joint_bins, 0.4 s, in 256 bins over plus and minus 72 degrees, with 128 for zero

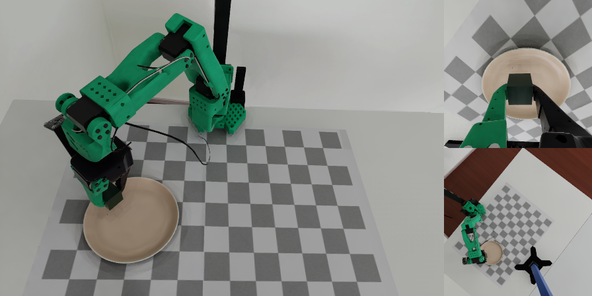R joints 37 22 -14 81 -2, 192 -147 53, 2 -1 -100, -77 64 -2, 24. Camera 415 -10 469, -61 4 -79, -3 100 7

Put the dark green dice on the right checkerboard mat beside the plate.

146 147 101 133 129 0
